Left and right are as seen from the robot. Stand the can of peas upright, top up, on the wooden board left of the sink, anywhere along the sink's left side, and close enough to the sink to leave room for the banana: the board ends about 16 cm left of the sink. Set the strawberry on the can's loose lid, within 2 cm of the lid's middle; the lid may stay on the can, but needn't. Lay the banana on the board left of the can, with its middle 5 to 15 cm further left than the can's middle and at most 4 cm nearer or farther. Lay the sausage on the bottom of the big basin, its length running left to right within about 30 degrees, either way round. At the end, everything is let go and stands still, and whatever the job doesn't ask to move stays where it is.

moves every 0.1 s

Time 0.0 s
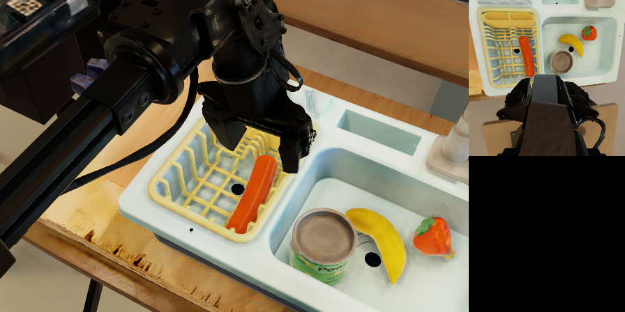C553 R506598325522597505417516553050

R506503499500498501481
R511508497499497502481
R525515494497493504489
R535521494496489507500
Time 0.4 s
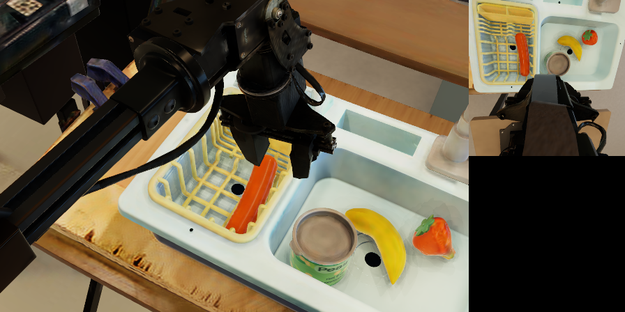C553 R511601324518598503410515541032

R546529491496485511500
R551535490495481513500
R540541490496488511500
R525545492497493509500
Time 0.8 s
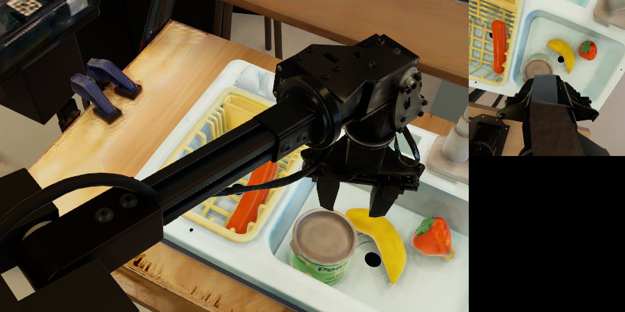C553 R527614321502600500401502517031

R511534496499497505500
R502524498
R499514497
R499507498
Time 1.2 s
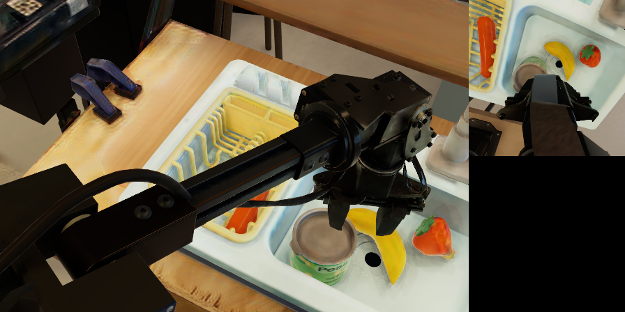C553 R529621321501600501401501515031

R499504499
R499503498
R499503498
R499503498
R499502498
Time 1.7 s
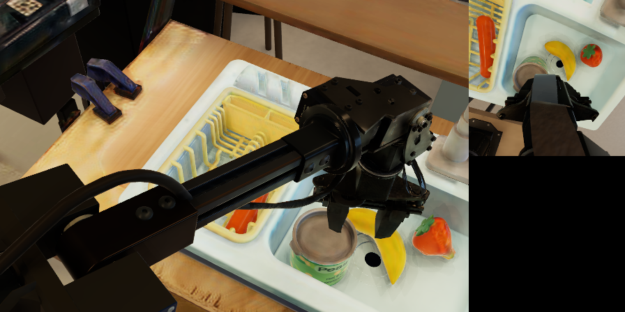C553 R529622321500600501401500515031

R500500499
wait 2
R500504500
R500507500
R499506500
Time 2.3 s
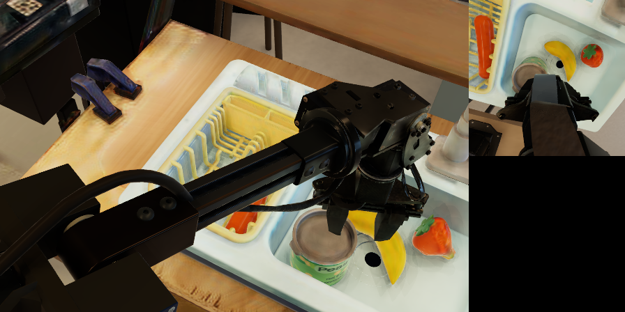C553 R529623321500600501401500515031

R499506500
R500507500
R500506501
R500507501
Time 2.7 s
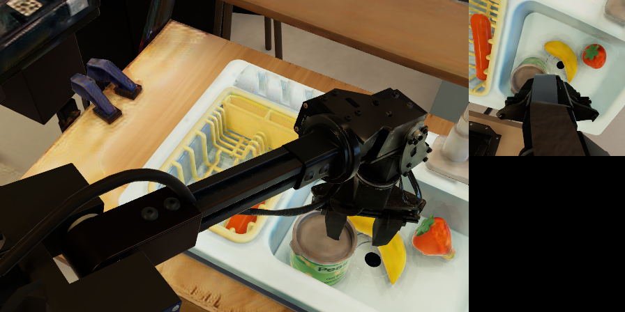C553 R529625321500600501401500516031

R500508500
R499507500
R500507500
R500508501
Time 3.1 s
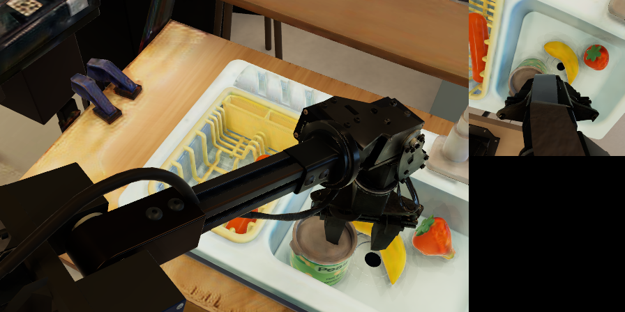C553 R529627321500600501401500516031

R500507500
R499506500
R499506501
R500506500
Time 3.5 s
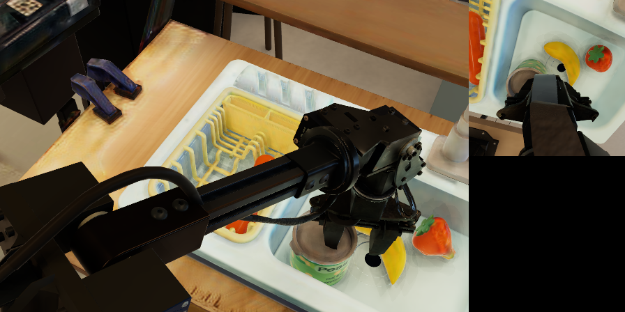C553 R529630321500600501401500516031

R499507500
R499507501
R500500500
R500500500
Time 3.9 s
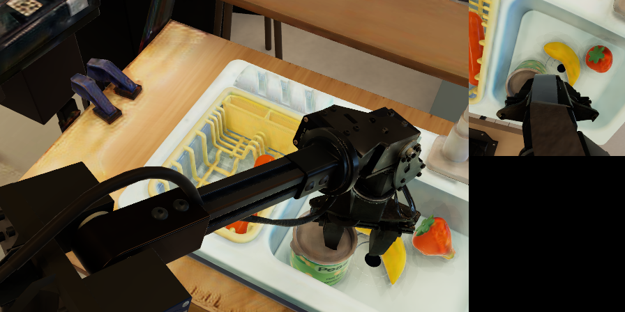C553 R529630321501600501401500515031

R499502500
hold
R500501500500500500469
R500499500500500500469
R500500500500500500483
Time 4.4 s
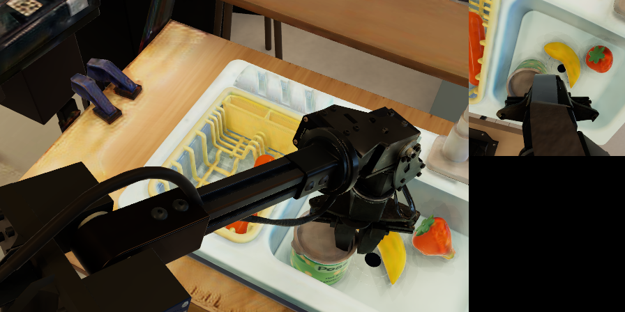C553 R529630321500600502401500515009

R500500500500500500492
R500500500500500500492
R500500500500500500492
R500494500
R500487500
R500469500500499500492
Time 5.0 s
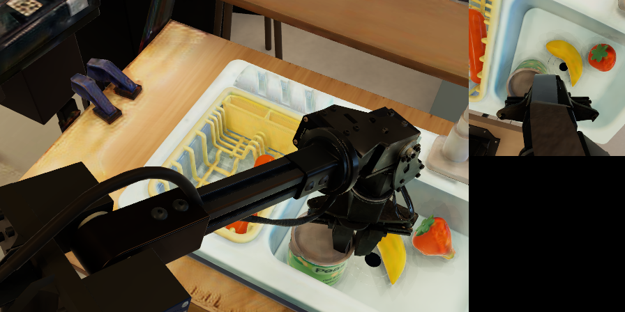C553 R528629320497600499401497515009

R500454501500497499492
R498444505502494497492
R494445506502491497492
R486463510502490497492
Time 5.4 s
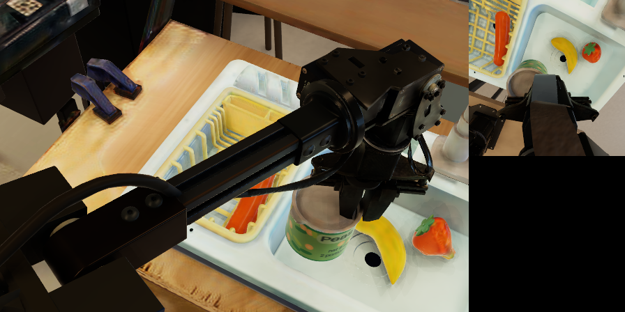C553 R527611320497600500400497508009

R480479513502491497492
R464491520501486498492
R453496524500483499492
R441498528500478499492
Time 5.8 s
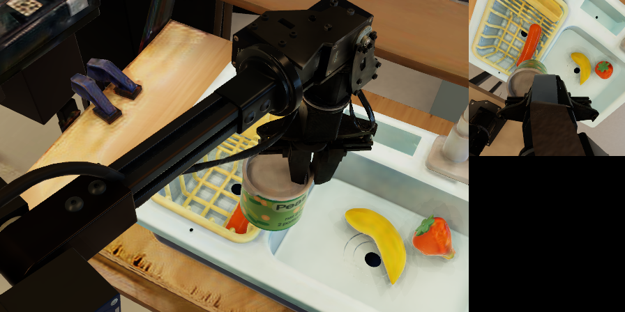C553 R513609328497600500401497490009

R437498531501475498492
R435498532501473499492
R435499532501473499492
R438500530501475498492
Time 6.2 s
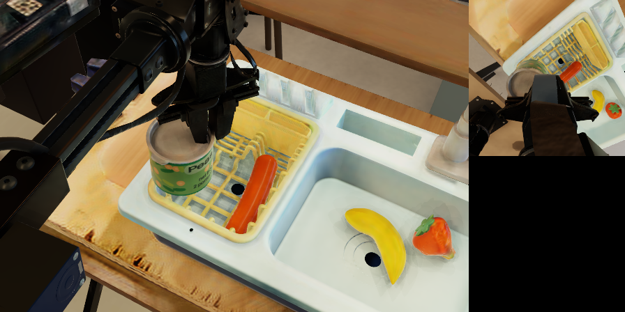C553 R490609341498600500409498458009

R440500528500477498492
R452500523500482499492
R463501519501487499492
R475516513501489499492
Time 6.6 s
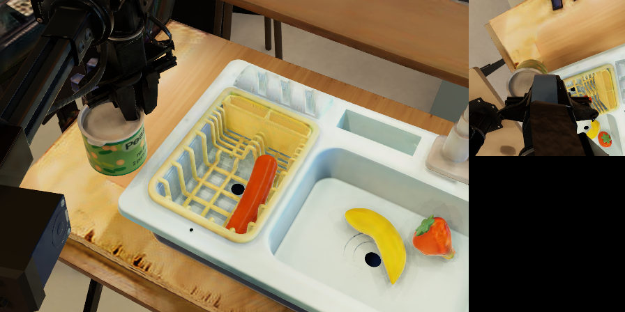C553 R473611349498600500421498438009

R482530510501489499492
R488543505500490499492
R492553501498491499492
R496544499498495499492
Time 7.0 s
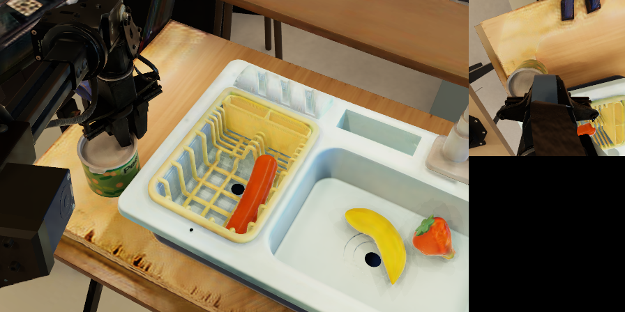C553 R469628352498600501428499430009

R498532499
R499520500
R498513500
R499506500
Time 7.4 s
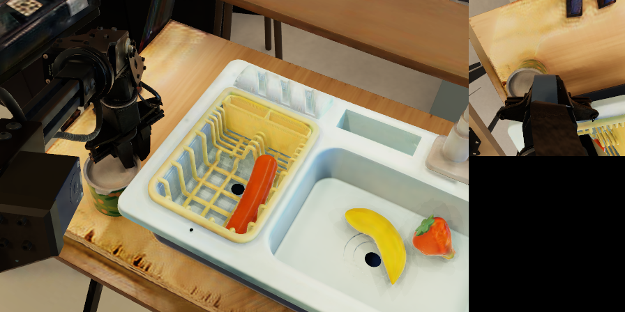C553 R469636352498600500429499430009

R499502500
hold
hold
R499498500500499499538
R499497501501499499538
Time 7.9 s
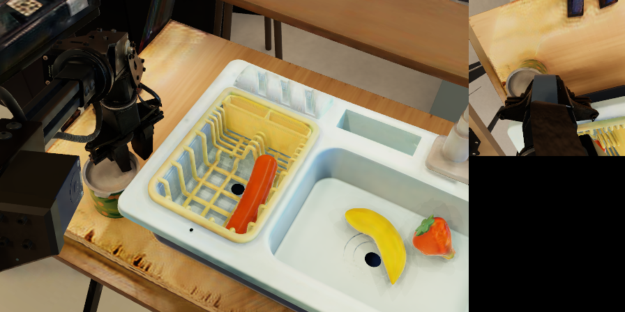C553 R469636352498600500429499430027

R499491500500499500528
R499485500500499500509
R503469500
R507455500502501499500
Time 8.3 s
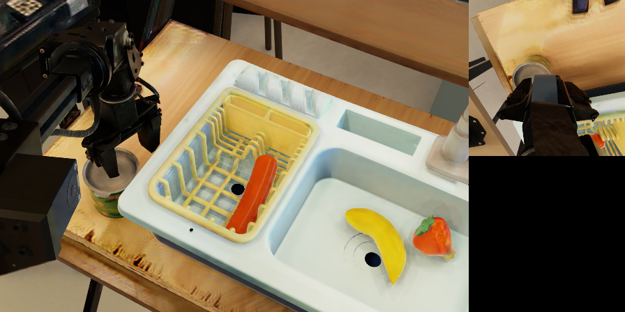C553 R469631350498600496430496429045

R526456497504503499500
R543466491503504499500
R560480485502507499500
R569490481502509499500
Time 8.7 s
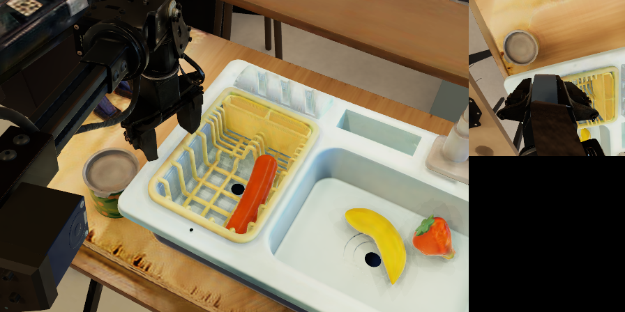C553 R485621346499600498429498430045

R572494479502510499500
R573495478502510499500
R572497478502510500500
R571500478501510500500
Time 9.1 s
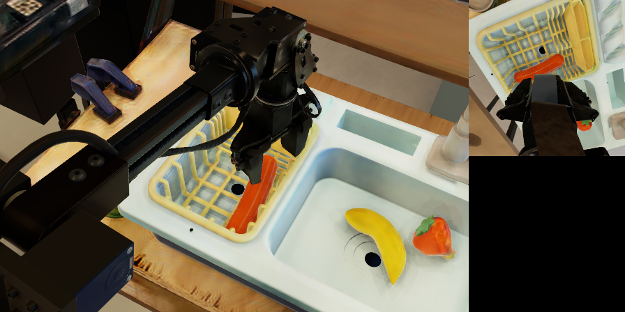C553 R512619337501600501423501436045

R571507478500510500500
R569512478501509501500
R554523481500507501500
R542531485500506501500
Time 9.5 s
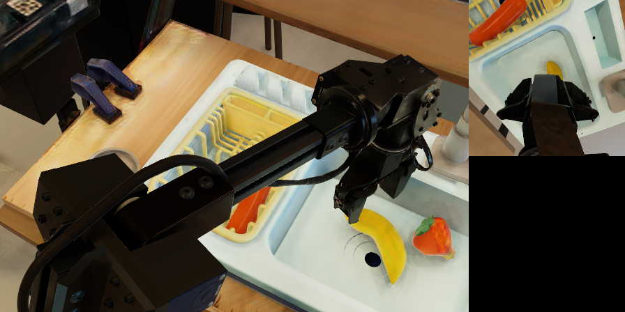C553 R535626329500600500418500443045

R522528493500503501500
R508522499
R502510501
R500502501
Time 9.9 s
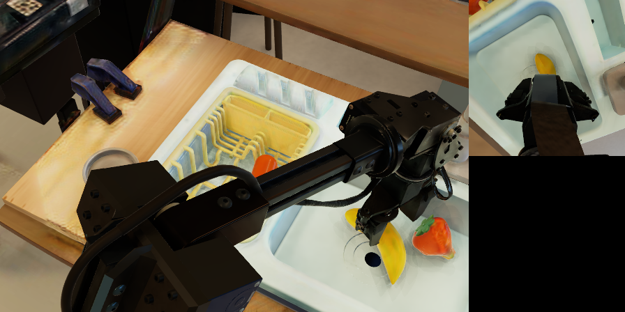C553 R540632328501600501416501445045

hold
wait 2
R499506501
R499511501
R499517500
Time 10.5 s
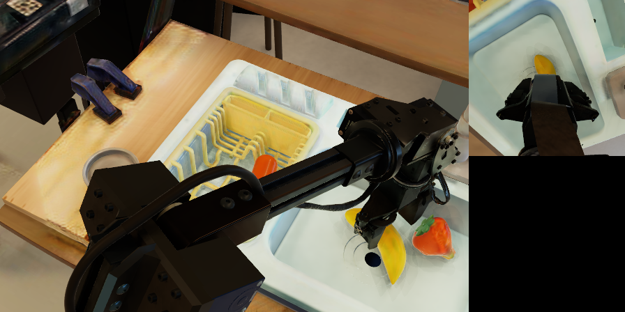C553 R540635328501600502416502445045

R499518501
R499515500
R499512500
R499507500
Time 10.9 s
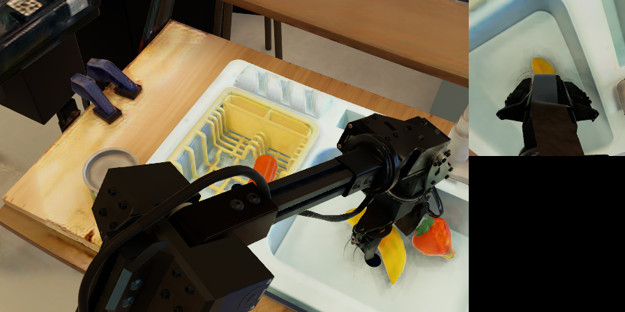C553 R540641328501600501416501445045

R499502501
hold
hold
hold
R499500500500500500460
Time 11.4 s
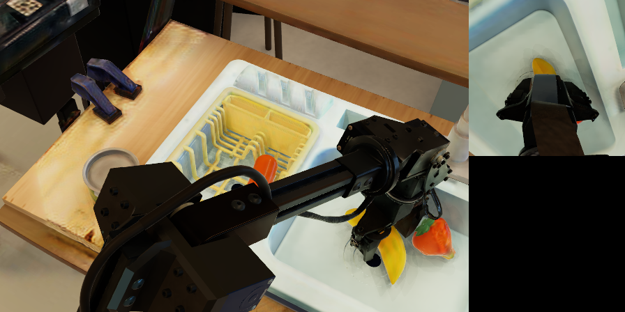C553 R540641328500600501416501445045

R499500500500500500460
R500500501500500500469
R500500500500500500473
R499500500500500500473
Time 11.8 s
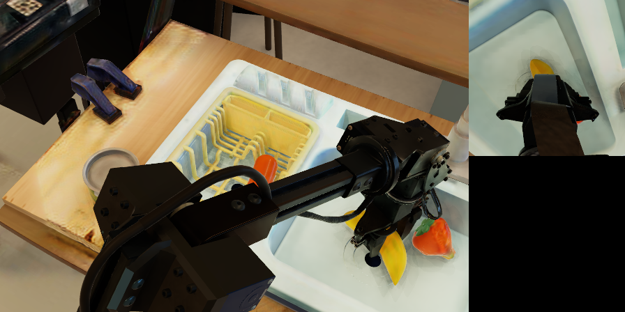C553 R540641328500600501416501445028

R499500501500500500473
R500493500
R500485500
R496468501
R493455502
R478448511502503497490
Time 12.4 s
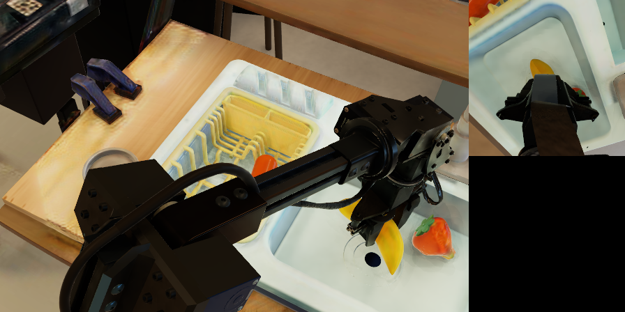C553 R536632327497600499416497446028

R463451515502507496490
R447465520501506497490
R438478521501507498490
R435489520500507498490
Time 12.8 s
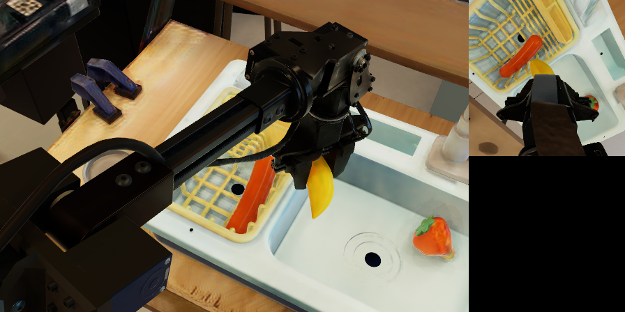C553 R516620336499600502408500460028

R434495521500507498490
R434501522500508498490
R434504522501509497490
R435505522501508497490
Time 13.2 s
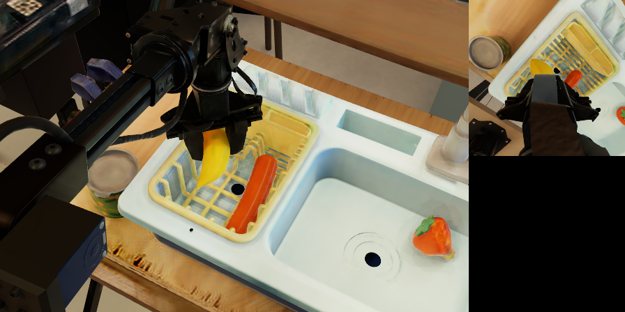C553 R491621345501600501403502478028

R434505521501508498490
R434506521501507498490
R434508520500507498490
R437517521500506498490
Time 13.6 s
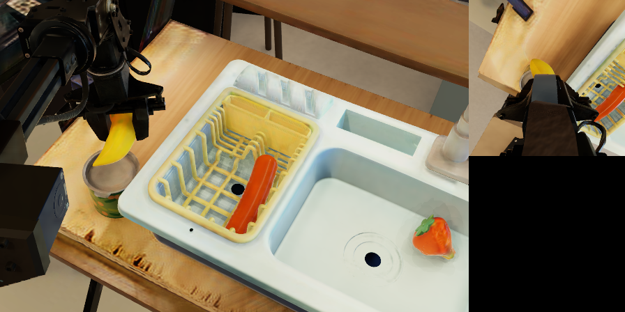C553 R466625353503600501400503494028

R440524521501505498490
R456536515501504498490
R470545511500502499490
R487540505
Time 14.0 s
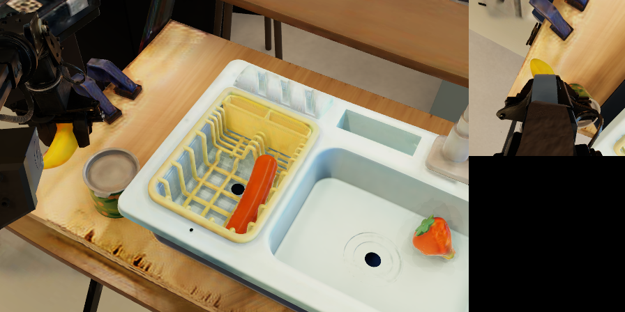C553 R449639359504600503400504500028

R497532501
R501522500
R503515500
R503508500
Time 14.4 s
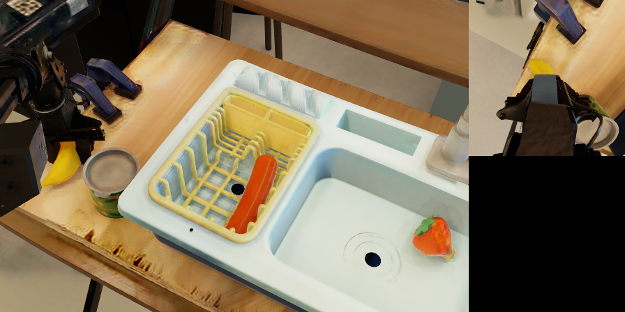C553 R448647360504600502400504500028

R503502500
R503500500
R503500501
R504500501
R503500500
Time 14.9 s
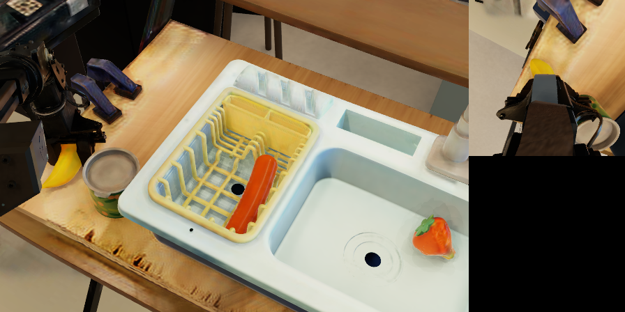C553 R448647359504600502400504500027

R502499501
hold
hold
R501498500500500499524
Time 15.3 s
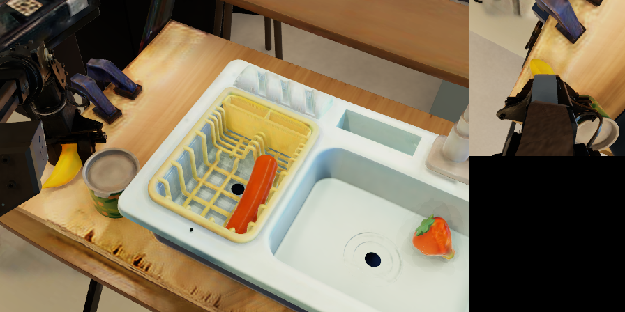C553 R448647359505600502400505500029

R501497500501500500524
R499491500500500500519
R498486499
R499469500
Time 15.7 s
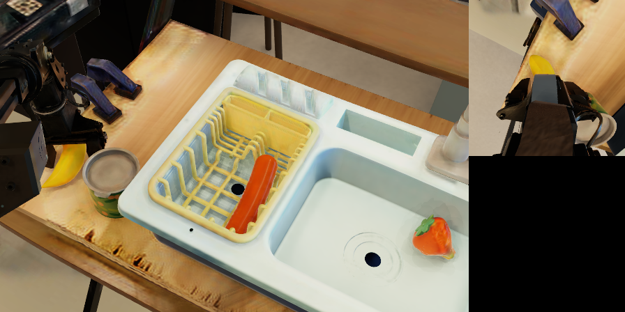C553 R449645358506600499400506500050

R501453500
R513444499504499500500
R525443495505498500500
R543457489504497499500
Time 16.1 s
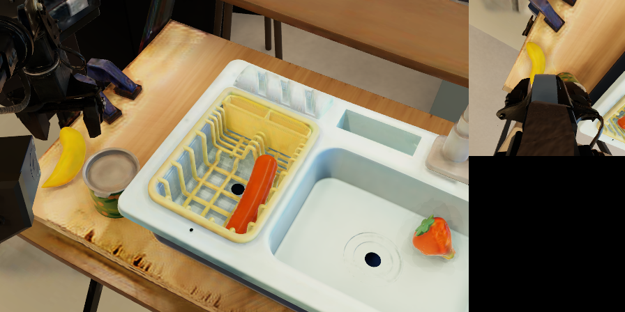C553 R454626356506600502400506496050

R561471486504498498500
R569484482502500498500
R571493479501500497500
R571496479502500497500
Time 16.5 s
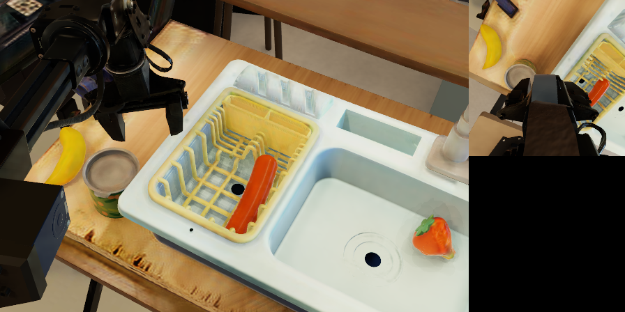C553 R479621349509599504401509490050

R571497478502499497500
R571497478502499497500
R570497478502500498500
R569498477502500498500
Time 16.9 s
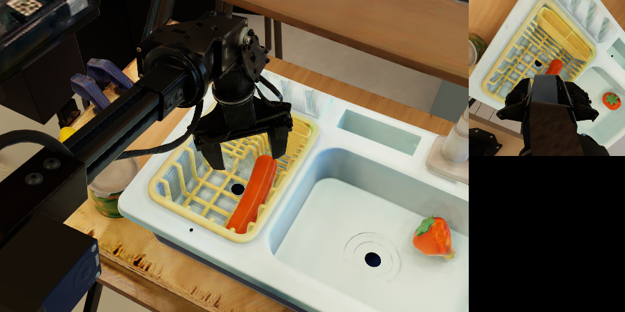C553 R506620340513599506403514483050

R569499477502500498500
R570500479502501497500
R571502479502501498500
R568504479502500499500
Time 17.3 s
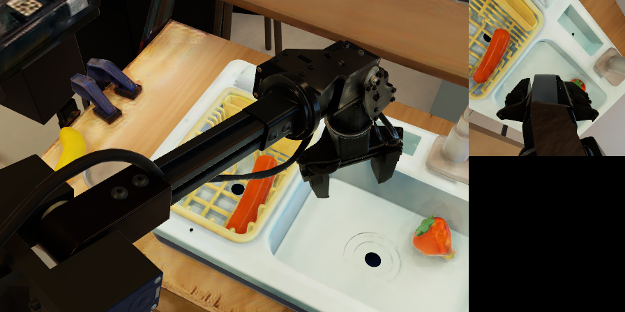C553 R532620332517598509404519478050

R567507479501501499500
R554512482501502499500
R540515486
R522517492
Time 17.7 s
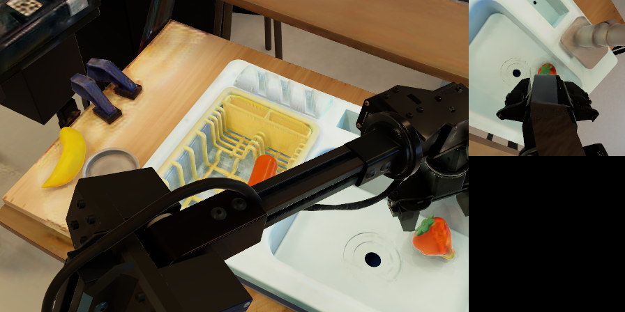C553 R550624325518598509404520479050

R508517498
R502509501
R500502502
R499502501
